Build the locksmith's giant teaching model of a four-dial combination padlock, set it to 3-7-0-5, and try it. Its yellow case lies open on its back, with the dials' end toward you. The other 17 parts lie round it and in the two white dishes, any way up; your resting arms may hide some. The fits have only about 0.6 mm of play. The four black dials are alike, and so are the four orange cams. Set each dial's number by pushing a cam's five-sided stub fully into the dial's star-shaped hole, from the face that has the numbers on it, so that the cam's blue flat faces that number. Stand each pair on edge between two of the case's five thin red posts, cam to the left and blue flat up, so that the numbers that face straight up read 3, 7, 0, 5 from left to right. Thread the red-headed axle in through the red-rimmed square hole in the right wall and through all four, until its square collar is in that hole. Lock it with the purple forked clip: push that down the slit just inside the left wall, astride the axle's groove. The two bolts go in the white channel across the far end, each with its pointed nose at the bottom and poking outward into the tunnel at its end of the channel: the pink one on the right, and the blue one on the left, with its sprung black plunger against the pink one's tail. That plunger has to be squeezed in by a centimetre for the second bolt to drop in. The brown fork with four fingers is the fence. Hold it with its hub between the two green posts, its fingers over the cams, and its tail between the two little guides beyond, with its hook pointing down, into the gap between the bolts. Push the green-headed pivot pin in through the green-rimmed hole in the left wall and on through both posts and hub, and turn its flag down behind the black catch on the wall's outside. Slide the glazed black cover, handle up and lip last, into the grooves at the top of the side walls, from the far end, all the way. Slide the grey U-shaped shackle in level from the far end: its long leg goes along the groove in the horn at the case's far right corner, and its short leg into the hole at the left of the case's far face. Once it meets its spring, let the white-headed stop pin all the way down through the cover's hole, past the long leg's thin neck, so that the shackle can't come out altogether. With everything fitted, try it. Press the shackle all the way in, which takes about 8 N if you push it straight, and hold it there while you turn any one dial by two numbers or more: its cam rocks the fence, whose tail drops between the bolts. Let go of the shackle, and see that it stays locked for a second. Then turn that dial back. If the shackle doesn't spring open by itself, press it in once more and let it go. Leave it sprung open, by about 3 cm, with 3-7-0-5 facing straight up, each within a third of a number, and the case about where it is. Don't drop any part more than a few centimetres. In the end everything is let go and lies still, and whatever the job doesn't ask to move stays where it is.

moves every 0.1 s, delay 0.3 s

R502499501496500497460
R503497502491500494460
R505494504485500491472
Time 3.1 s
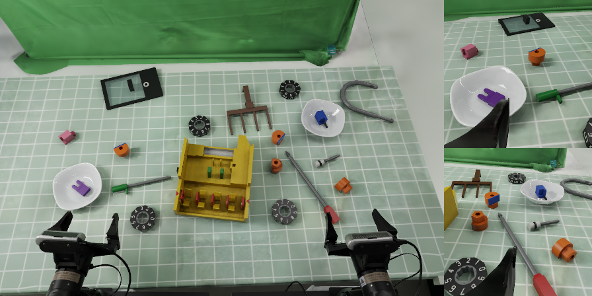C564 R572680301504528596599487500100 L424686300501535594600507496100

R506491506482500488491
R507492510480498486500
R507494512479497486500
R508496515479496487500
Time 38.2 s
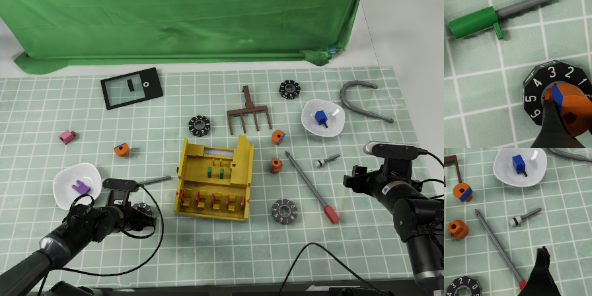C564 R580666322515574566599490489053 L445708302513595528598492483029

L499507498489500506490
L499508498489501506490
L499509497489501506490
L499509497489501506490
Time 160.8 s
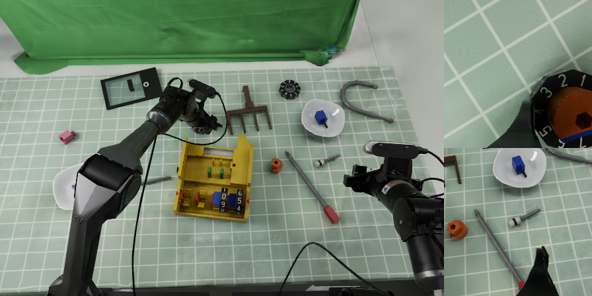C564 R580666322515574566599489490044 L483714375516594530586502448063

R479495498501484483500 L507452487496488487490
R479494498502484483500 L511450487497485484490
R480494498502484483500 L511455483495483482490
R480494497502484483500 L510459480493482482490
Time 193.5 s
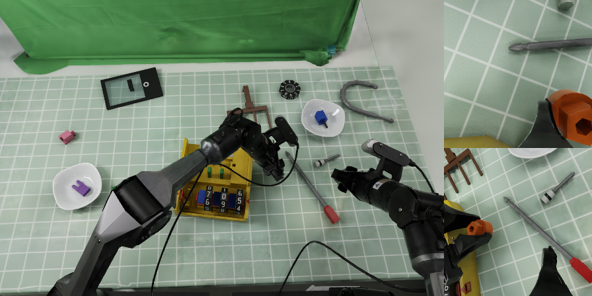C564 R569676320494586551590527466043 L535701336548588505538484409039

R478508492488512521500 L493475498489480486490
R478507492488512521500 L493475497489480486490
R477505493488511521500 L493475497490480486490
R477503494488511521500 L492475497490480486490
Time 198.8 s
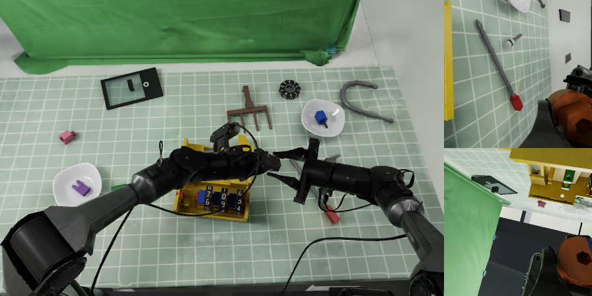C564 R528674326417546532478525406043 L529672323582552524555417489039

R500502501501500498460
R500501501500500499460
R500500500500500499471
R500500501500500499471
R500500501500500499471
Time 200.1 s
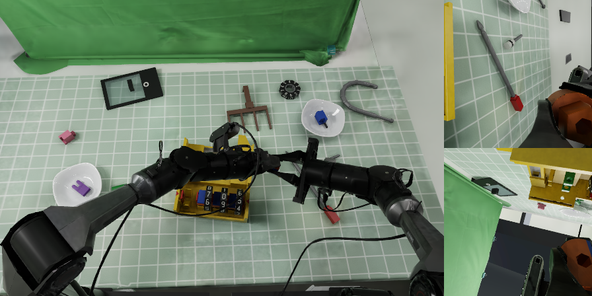C564 R528675326418547532478526406029 L528672323582552525556417490040

R499498499
R499498499
R499498499 L496497498
R499498499 L491495497
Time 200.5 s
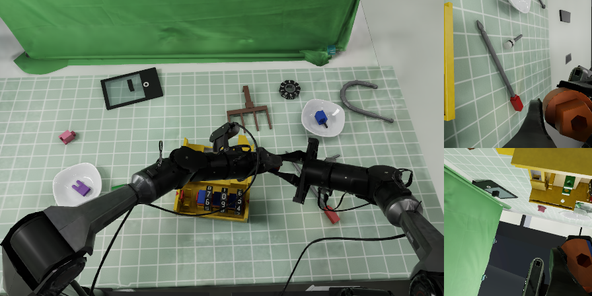C564 R528675326419548533478526406029 L528672323582552525556417490052

R499498499 L485492495
L483493495
L483493495
L488496494
L490497494
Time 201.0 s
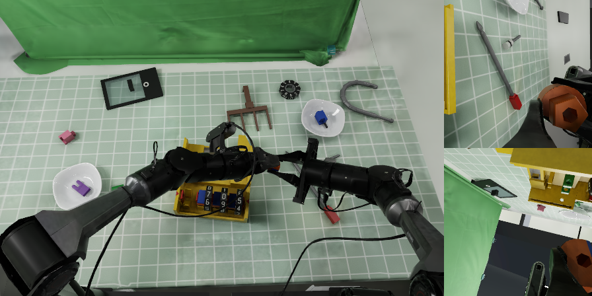C564 R528675326418548532478526406029 L525669322582551526555417489052

L491498495
L491498495
L492498496
L492498495
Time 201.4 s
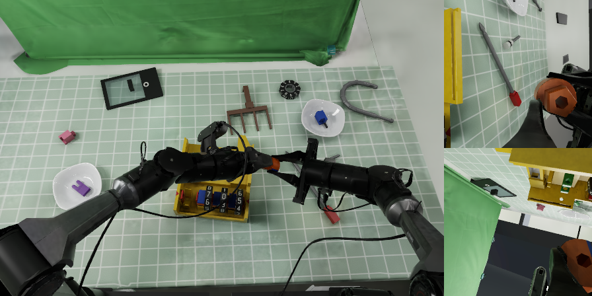C564 R528675326418548532479526406029 L522667321582551526555417489052

L492499496
L495500496
L497502497
L498502498
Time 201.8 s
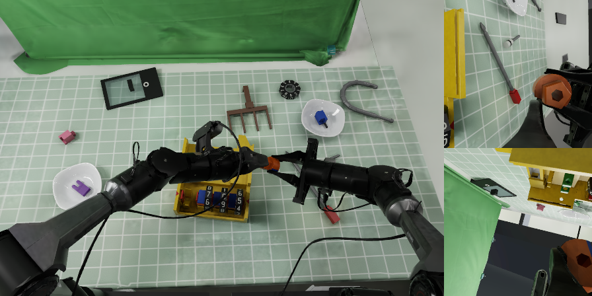C564 R528675326418548532479526406029 L519666320582551526555417489052

L499503498
L499502498
L499502498
L499502498
L499502499
hold
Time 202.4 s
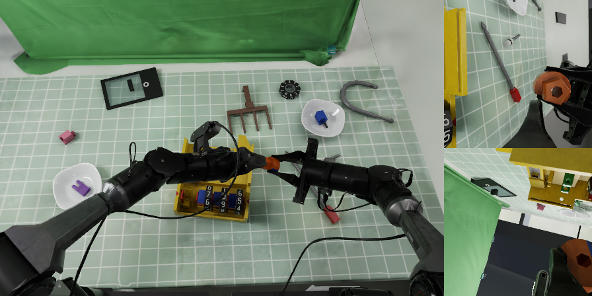C564 R528675326418548532479526406029 L519666320582551525555417489052

hold
hold
hold
R502502504503497498490 L485500500501498504500
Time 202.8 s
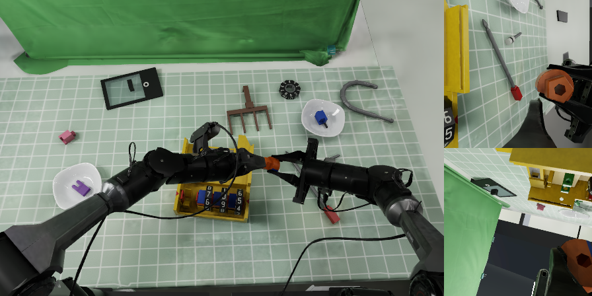C564 R528675326418548532479526406029 L518666320582552525555417490052

R503504508507494495490 L470501500503496509500
R504506511509492493490 L459503500503494512500
R505509511509492491490 L455504501504494513500
R506510511509492491490 L454505501503494513500
R505508508507494493490 L467504501502496510500
R505508509507493493490 L468504500502496510500
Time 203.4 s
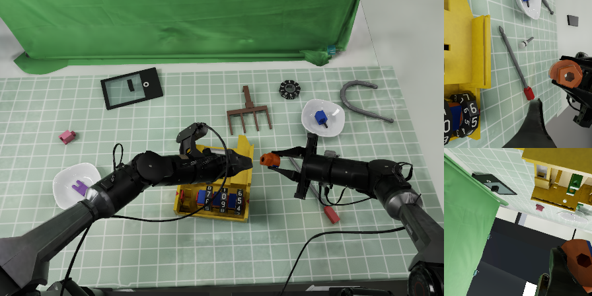C564 R528675329418548531485534407029 L509666319576558530563423489052

R505509510508493492490 L464504501503495511500
R506510511509492491490 L457504501504494512500
R505509508507494493490 L466503501503495510500
R506509509507494492490 L466503501503495510500
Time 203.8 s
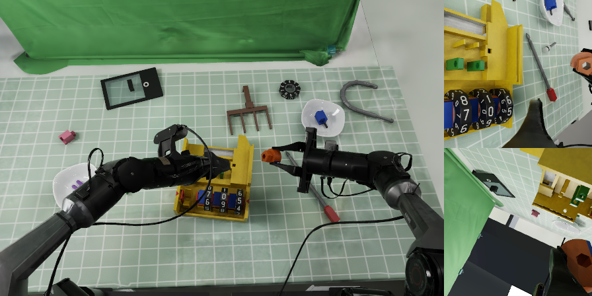C564 R530676334420552530496545411029 L495667319566567535574433489052

R506509511508493492490 L463503501503495511500
R507510513509492491490 L457504501503494512500
R506509509507494492490 L467503501502495509500
R506509509507494492490 L466503501503495510500
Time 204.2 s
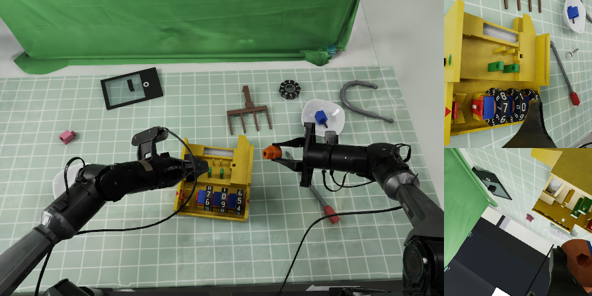C564 R531677337421554529505553415029 L482668319555573541582443491052

R506510510508494491490 L463502501504495511500
R507510513509493490490 L457503501504494512500
R506509510507494492490 L467502502503496509500
R506510511507494492490 L467502502503496509500
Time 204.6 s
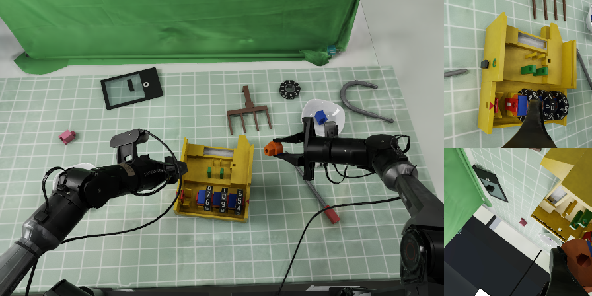C564 R532678341423557529515560421029 L470668319544577546588453493052

R506510512508493491490 L463502501503495511500
R507511513510493490490 L456502501504495513500
R506509510508494492490 L466502501503496511500
R505510510508494492490 L466502501503497510500
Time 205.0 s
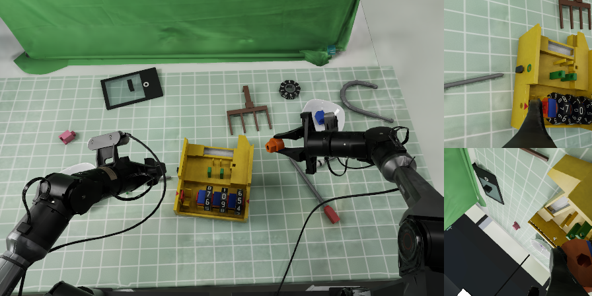C564 R533679345425560528525565429029 L457669319533580550593463497052

R506510512508494491490 L463502501504496511500
R506510514510493490490 L457502501505496513500
R505509511508494491490 L467501501504497510500
R505509511508494491490 L466501502504497511500
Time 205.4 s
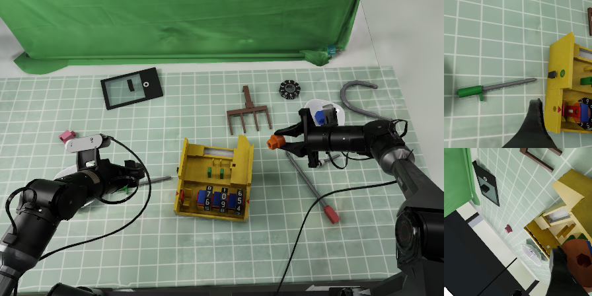C564 R534680348427562529534569436029 L446669319522581554596473500052

R506510512509493491490 L463500502504496511500
R506510514510492490490 L457500503505495513500
R505509510508494492490 L467499503504497510500
R506510513510493490490 L467499504505497510500
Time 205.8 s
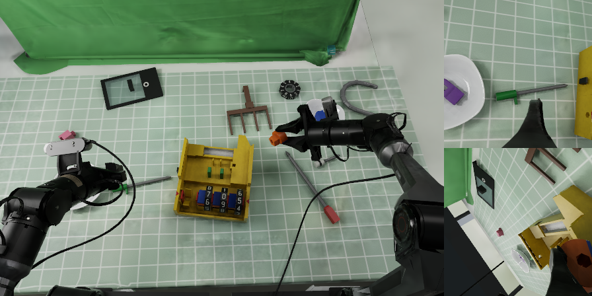C564 R536681353430565530544572447029 L432670318508581558599486505052

R507511517513491488490 L463498504506497512500
R506510515511493489490 L472498505505497509500
R507511516512492489490 L485497505504499505500
R508511518513490487490 L495497505503500502500
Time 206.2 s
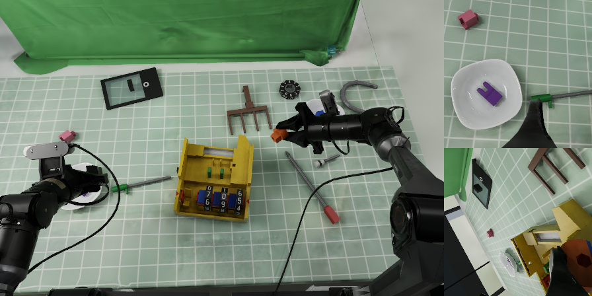C564 R537683357433567531554573459029 L420671318496580560600498509052

R509512522516488485490 L498497505
R509512524517488485490 L499497505
R509513524518488485490 L499497505
R510512524518487485490 L500497504
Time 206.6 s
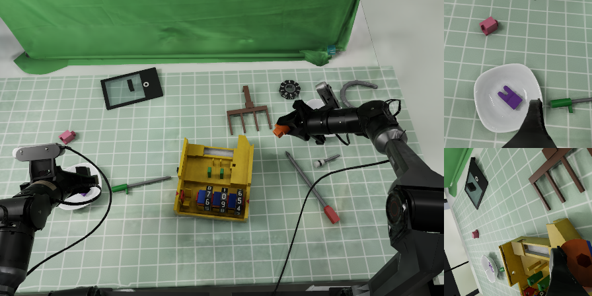C564 R539684362437570533566571476029 L416671318492579561600503509052

R510512524518487484490 L500499502
R510511524518487484490 L501500501
R510511525518488484490
R510511525518488484490
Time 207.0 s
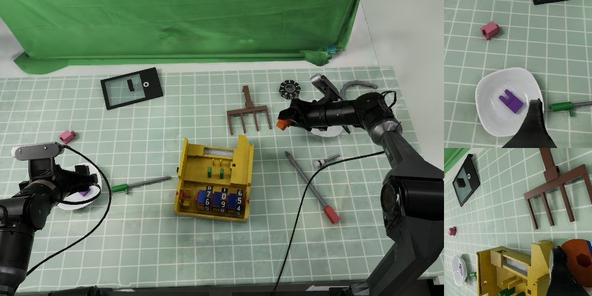C564 R541687370441571538577564499029 L415670319492577563599503509052

R510511525518488484490
R510511525518488484490
R510511525518487484490
R509510525518487484490
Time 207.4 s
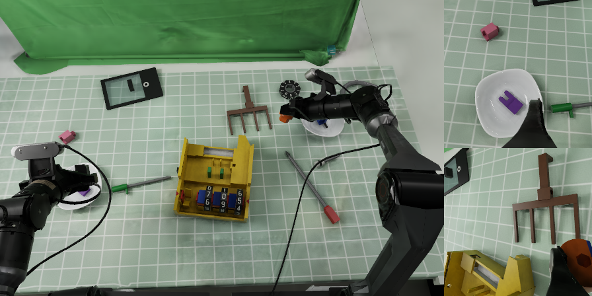C564 R543689377445572543584551521029 L416670319492577563599503510052

R509510525518488485490
R510509526518488485490
R510509526519488485490
R510508526519488485490
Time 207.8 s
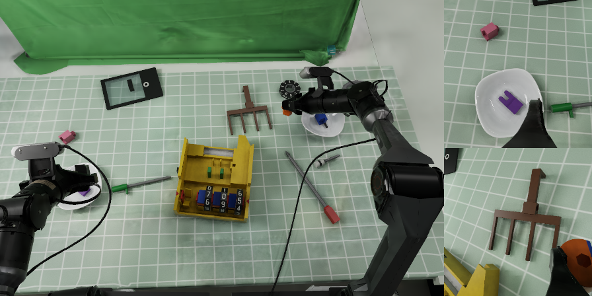C564 R544692384449571549585533542029 L416670319492577563599503510052

R511508526519489485490
R512507527518489485490
R512507527518489486490
R512506526517490486490
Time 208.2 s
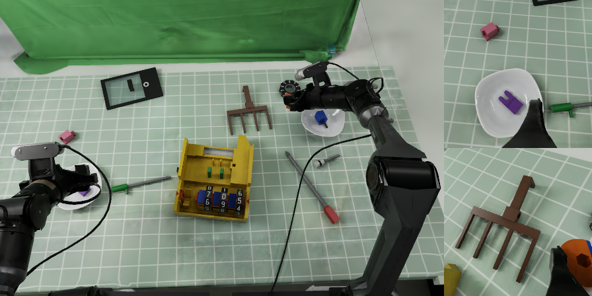C564 R546695390451568554580510559029 L416670319492577563599503510052

R511504519513494490490
R510503517511495491490
R509503516510496492490
R509502516510496493490
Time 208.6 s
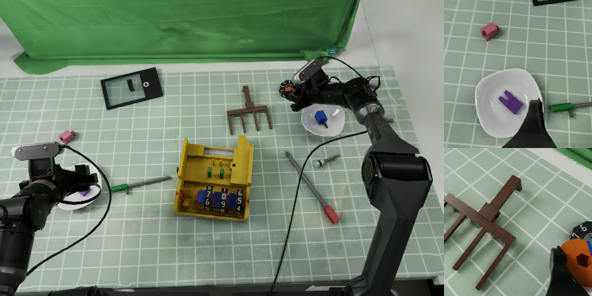C564 R548697396452565559572491569029 L416670319492577563599503510052

R509503514509497493490
R508501511507499495490
R508501511506499495490
R508501511506499495490
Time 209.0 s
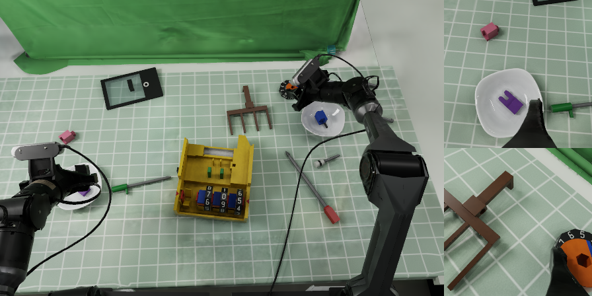C564 R549698400452563561565479573029 L416670319492577563599503510052

R508502512507498495490
R508502510506498495490
R507501508504500497490
R506500506503501498490
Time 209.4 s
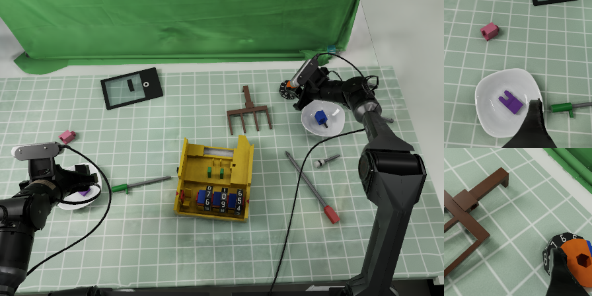C564 R549699402452561563561471574029 L416670319492577563599503510052

R506499505502502499490
R506499504
R506500504
R505500504
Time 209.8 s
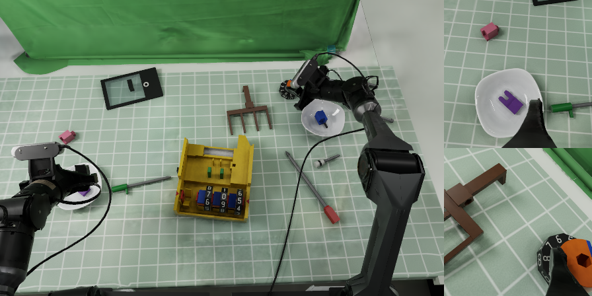C564 R550699403451560564558468575029 L416670319492577563599503510052

R503500502
hold
hold
hold
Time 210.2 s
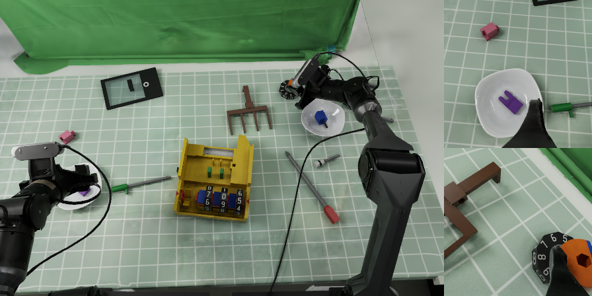C564 R551699404453560565559467573029 L416670319492577563599503510052

hold
R498501501
R496502502500498500490
R495503504
R494503504500497500490
R493503504499497500490
R492504503499496500490
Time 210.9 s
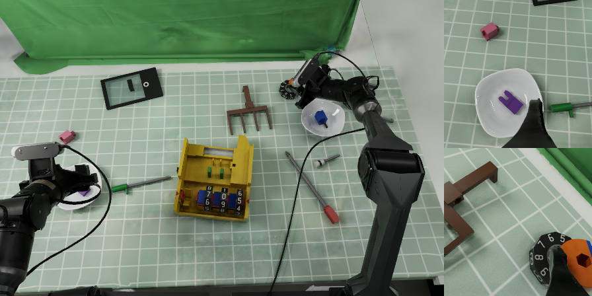C564 R551699405453559566560466573029 L416670319492577563599503510052

R492505502499496500490
R491505501499496500490
R491505501498496500490
R491505501498496500490
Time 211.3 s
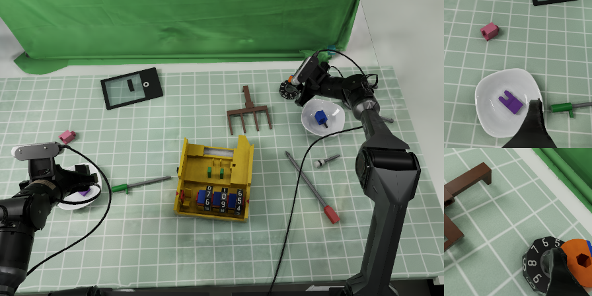C564 R551700408452558566558465573029 L416670319492577563599503510052

R492505500499497500490
R493506499
R494505498
R494503498
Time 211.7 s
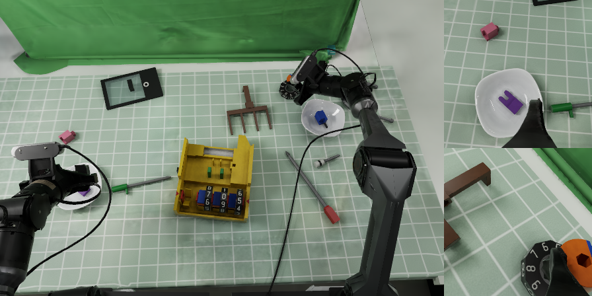C564 R550701409451558565557465574029 L416670319492577563599503510052

R494504499
R494507499
R494507499
R494505498
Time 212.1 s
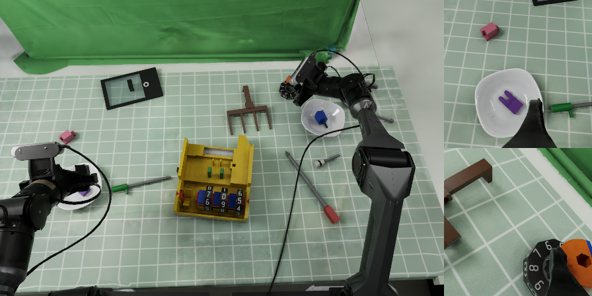C564 R550702409451559564557466575029 L416670319492577563599503510052

R494502498
R494501498
R493502498
R491501497
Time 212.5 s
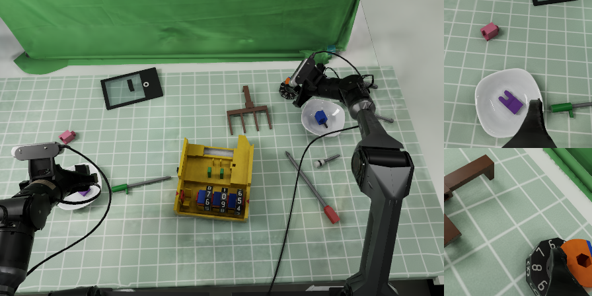C564 R550704409450559564556466575029 L416670319492577563599503510052

R490501496
R491501496
R491500496
R493499497
R495499497
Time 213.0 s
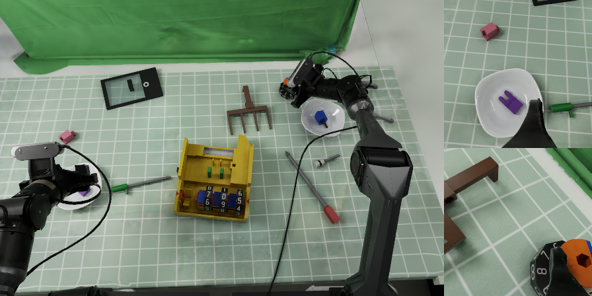C564 R548704408450559564556466576029 L416670319492577563599503510052

R497498498
R498498498
R499497499
R499497499
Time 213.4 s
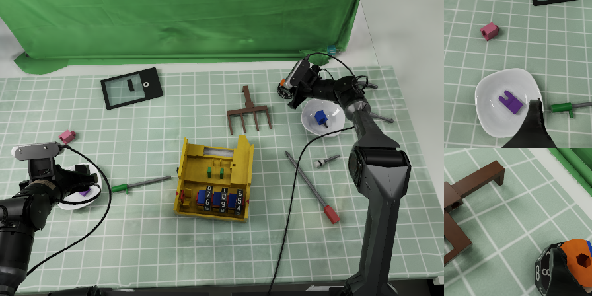C564 R546705408449559563556467576029 L416670319492577563599503510052

R499497499
R499497499
R500498500
hold
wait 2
